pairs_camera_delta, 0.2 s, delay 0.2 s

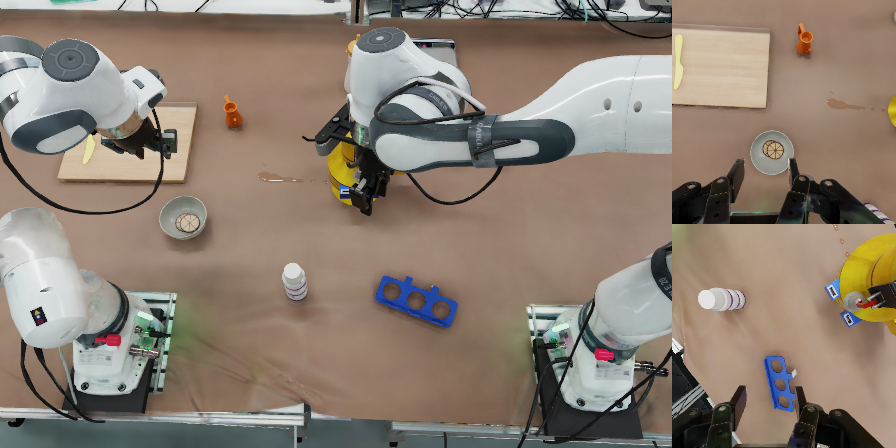R 75 -46 991, 2 61 80, 53 -68 50, 50. L -364 -141 1026, -2 21 98, 100 -3 3, 46. Camera 1158, -1 -44 -90

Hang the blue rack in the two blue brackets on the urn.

R: position x=+31 y=+57 z=+31 rotation rx=+9.0 ry=+0.7 rz=-2.9 grip=-20 | L: position x=+0 y=-6 z=-6 rotation rx=+0.1 ry=+0.8 rz=+0.1
